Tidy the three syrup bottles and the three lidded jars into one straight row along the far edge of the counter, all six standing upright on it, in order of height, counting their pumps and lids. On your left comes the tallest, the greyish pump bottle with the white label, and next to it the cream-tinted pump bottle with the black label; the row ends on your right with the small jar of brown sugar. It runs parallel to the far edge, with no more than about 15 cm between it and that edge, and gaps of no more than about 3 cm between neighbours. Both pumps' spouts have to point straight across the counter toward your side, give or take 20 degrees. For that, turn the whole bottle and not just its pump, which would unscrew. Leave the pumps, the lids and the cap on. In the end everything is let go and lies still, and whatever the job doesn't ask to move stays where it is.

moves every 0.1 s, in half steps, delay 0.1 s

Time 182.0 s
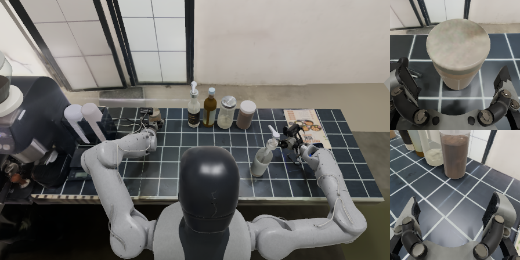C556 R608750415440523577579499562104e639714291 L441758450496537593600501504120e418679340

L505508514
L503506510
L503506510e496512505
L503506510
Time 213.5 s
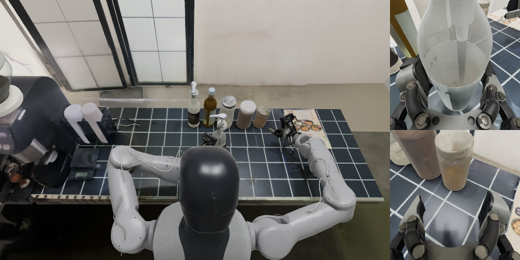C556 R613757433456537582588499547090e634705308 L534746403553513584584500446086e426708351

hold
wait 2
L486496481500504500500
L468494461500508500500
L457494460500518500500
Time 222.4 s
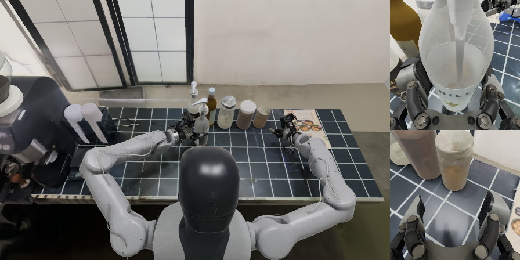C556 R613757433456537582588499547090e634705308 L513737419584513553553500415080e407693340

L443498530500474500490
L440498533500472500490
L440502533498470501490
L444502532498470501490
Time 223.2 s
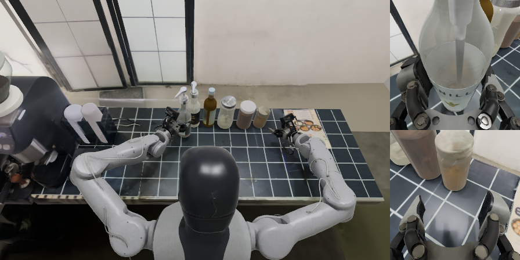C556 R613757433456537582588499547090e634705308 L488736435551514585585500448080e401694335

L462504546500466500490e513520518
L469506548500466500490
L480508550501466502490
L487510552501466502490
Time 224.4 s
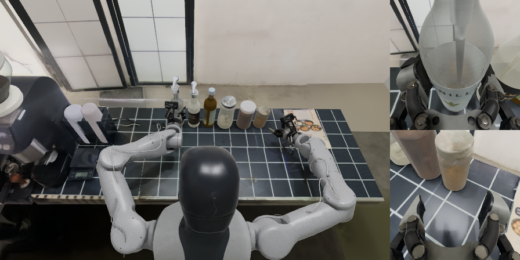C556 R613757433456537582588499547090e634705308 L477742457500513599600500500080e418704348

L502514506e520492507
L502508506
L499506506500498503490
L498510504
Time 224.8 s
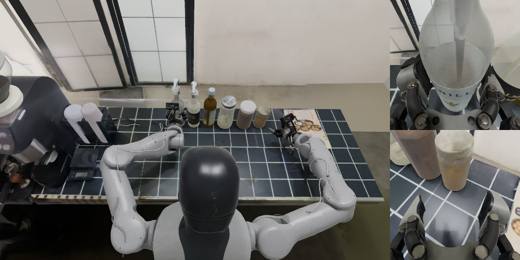C556 R613757433456537582588499547090e634705308 L477745458498513599600499503080e421704349

L502512503501498502490
L501508502
L503506500e510492503
L500506500e508488501
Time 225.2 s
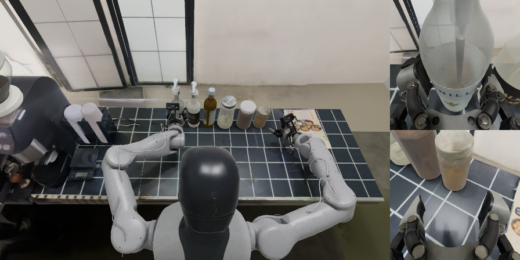C556 R613757433456537582588499547090e634705308 L477746458496513599600499504080e422705350

L502506499
L499506498
L499506498
L499506498
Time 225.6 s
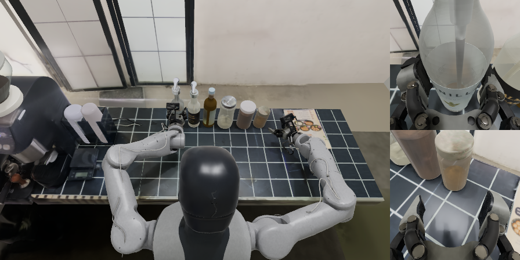C556 R613757433456537582588499547090e634705308 L477746459496513599600499504080e423704350

L499506498
L499504498
L499504498
L499504498
L500504500
L500504500
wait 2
L500502500498500501514
L500502500498500501511
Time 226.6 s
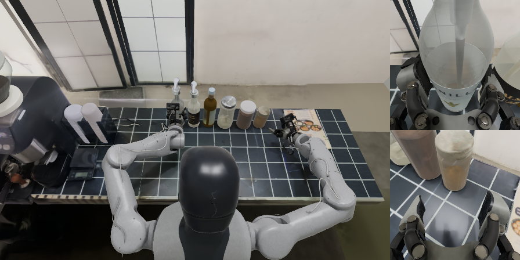C556 R613757433456537582588499547090e634705308 L477746458496513599600500504081e423704350

L500500500500500500507
L501496502
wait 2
L502496476
L501496452
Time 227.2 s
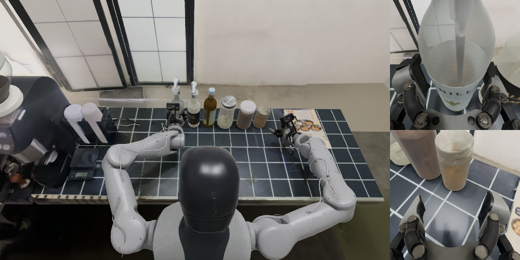C556 R613757433456537582588499547090e634705308 L477746458496513599600501504090e422703350

L501496442
L500496440
L501490444e480478487
L502488449e487470490
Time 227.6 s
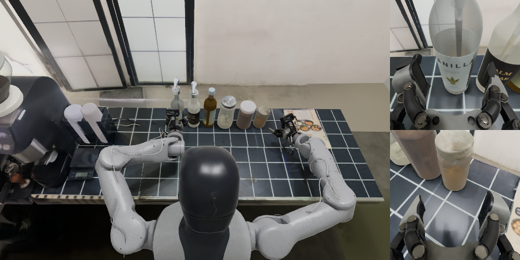C556 R613757433456537582588499547090e634705308 L477745446496513599600500504090e417703347

L501482454
L498484461
L500484470
L501486482e506468495
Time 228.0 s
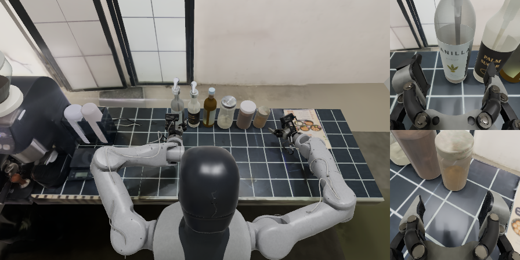C556 R613757433456537582588499547090e634705308 L477742438496513599600501504090e414698345

L501490484e512460496
L501488484
L501492484
L498496487
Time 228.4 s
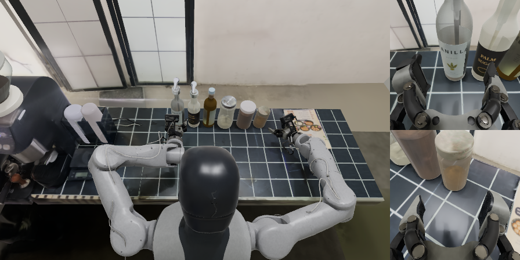C556 R613757433456537582588499547090e634705308 L477740434496513599600500504090e415693344

L499494488e515466496
L500494490e522458496
L501490492
L500496490
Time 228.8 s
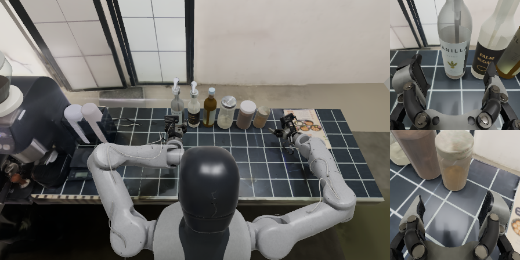C556 R613757433456537582588499547090e634705308 L477739432496513599600500504090e417688344

L500498493
Le516474498
Le518474497
hold
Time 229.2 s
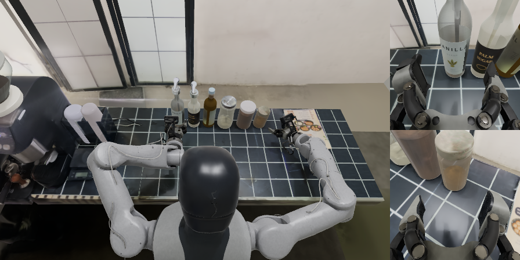C556 R613757433456537582588499547090e634705308 L477739431496513599600500504090e418686343

hold
hold
hold
hold
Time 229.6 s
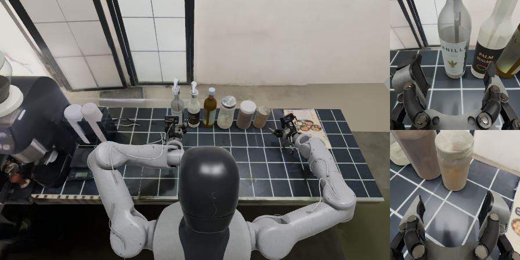C556 R613757433456537582588499547090e634705308 L477738431496513599600500504090e419685343

hold
hold
hold
hold
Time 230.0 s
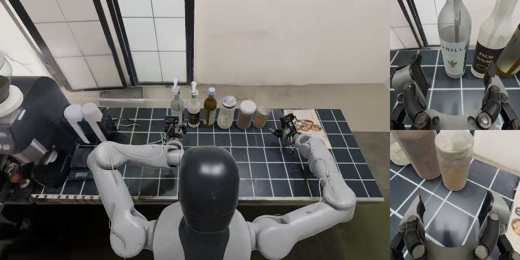C556 R613757433456537582588499547090e634705308 L477739431496513599600500504090e419685343

hold
hold
hold
hold
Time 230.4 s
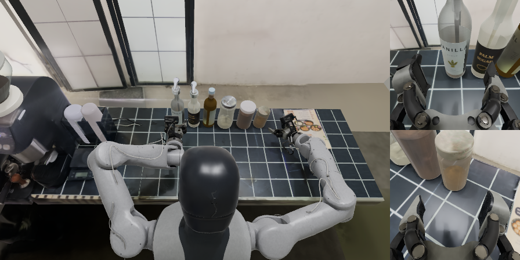C556 R613757433456537582588499547090e634705308 L477739431496513599600500504090e419685343

done
